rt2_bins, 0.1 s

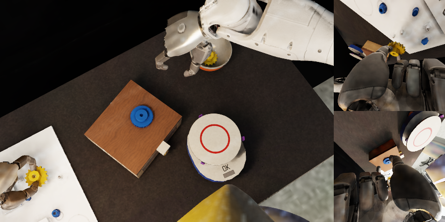R 510 -166 196, -11 13 -98, -77 -64 0, 43, tips -47 -67 197, -43 -120 200, -22 -78 99, -2 -81 93, 16 -87 81. L 468 272 107, -8 -31 -95, 98 -17 -2, 24, tips -43 79 189, -42 117 196, -20 79 100, 0 81 94, 18 85 83. Camera 222 31 955, 26 -15 -95, -50 -86 0

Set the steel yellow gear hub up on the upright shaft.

0 128 128 128 128 128 128 134 128 128 128 128 128 128 128 128 128 128 128 128 128 128 128 128 128 128 128 128 128 255 128 128 128 128 128 128 128 128 128 128 128 128 128 128 128
